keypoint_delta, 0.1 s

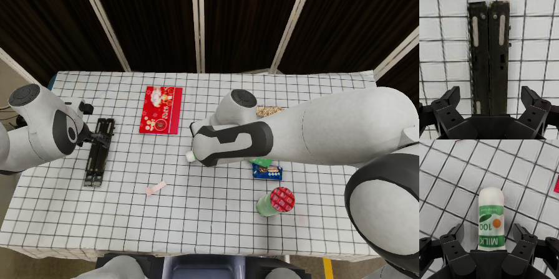R -23 811 268, -33 94 -13, -34 1 94, 70. L -409 778 286, 1 100 0, 100 -1 -6, 85. Camera 838, 0 93 37, 100 0 0

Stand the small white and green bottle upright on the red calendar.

R498503503489501540516500465 L516480522499502473499500524
